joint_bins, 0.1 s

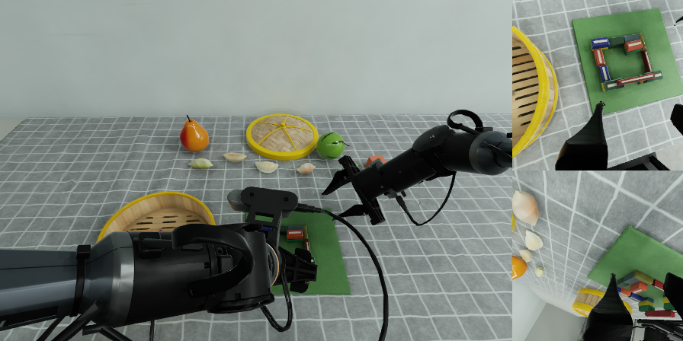R joints 4 112 -68 47 52 40, 379 -141 58, 10 59 -80, -89 -30 -33, 50. L joints -66 92 -59 33 43 -74, 223 4 104, 45 -18 -88, -25 -97 7, 77. Camera 4 27 507, 73 -1 -68, -1 -100 0

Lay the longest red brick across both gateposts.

done
